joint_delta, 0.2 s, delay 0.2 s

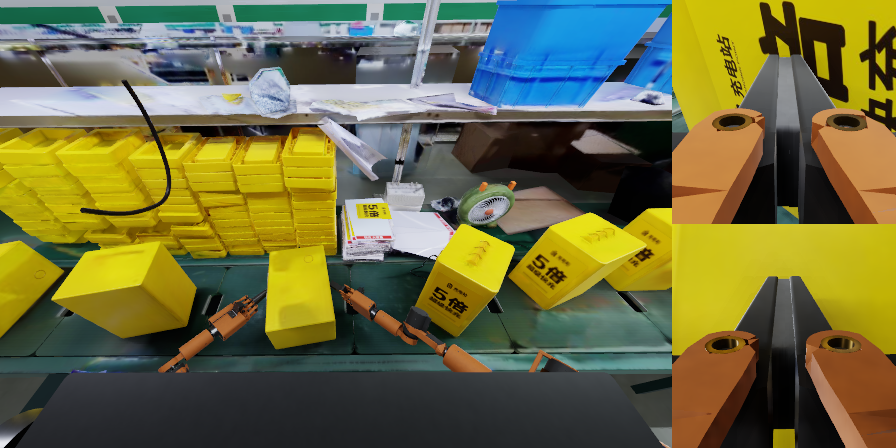R joints 122 -80 -147 -56 -17 -11 132, 520 15 120, 67 71 -21, -6 -23 -97, 0. L joints -71 -70 113 -82 27 -25 -27, 479 278 126, 78 -59 -22, -62 -78 -8, 0. Torso joints 86. Base. Camera 54 0 921, 71 1 -70, 0 -100 -1

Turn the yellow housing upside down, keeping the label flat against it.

R507536476460506523519500 L492480512506503506504500
